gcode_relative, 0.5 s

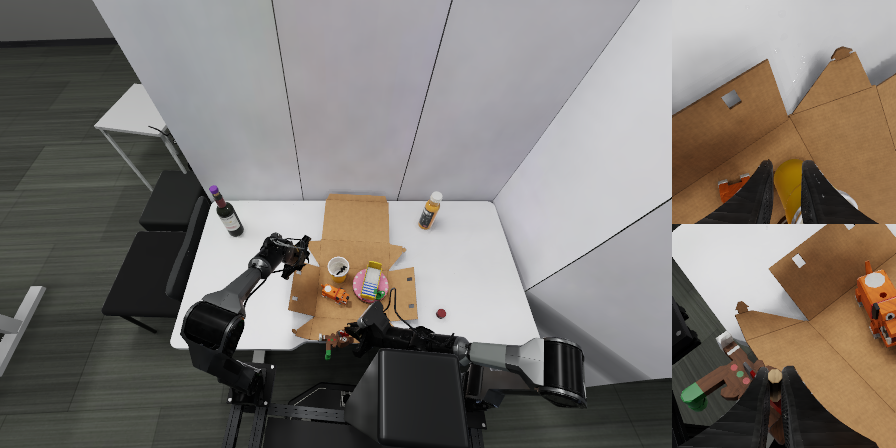R 126 24 169, 29 75 -60, 77 -56 -32, 6. L 345 177 146, 32 -18 -93, 80 -47 37, 15. Camera -83 47 1022, 55 3 -84, 3 -100 -1

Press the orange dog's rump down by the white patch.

T1 G91 G1 X38.8 Y-45.2 Z10.3 A-9.6 B-9.0 C-1.8 S0.0
T2 G91 G1 X23.2 Y1.3 Z6.1 A10.9 B-11.8 C-14.0 S23.3
